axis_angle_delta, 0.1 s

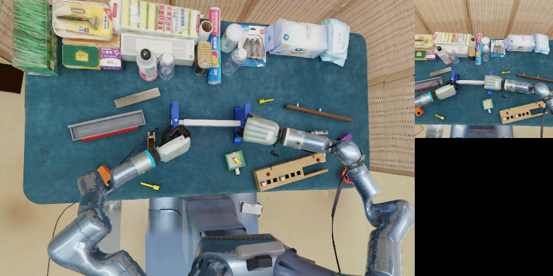R 416 -65 123, 0 3 -100, 1 100 3, 20, tips -16 98 112, -35 115 139, -40 78 98, -55 78 85, -68 79 71. L 424 191 119, 75 -3 -67, -2 -100 2, 20, tips -7 99 113, 12 116 145, 17 79 86, 33 80 75, 51 81 70. Camera 352 246 948, 4 -20 -98, -1 -98 20

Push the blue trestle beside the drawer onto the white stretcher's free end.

right position: -0.1 0.1 0.0; rotation: 0.88 0.16 0.45 0.3; gripper: 0.0; thumb: 0.0 0.0 0.0; index: 0.0 -0.1 0.0
left position: -0.2 -1.0 0.0; rotation: -0.72 0.45 -0.53 1.0; gripper: 0.0; thumb: 0.0 0.0 0.0; index: 0.0 -0.1 0.0
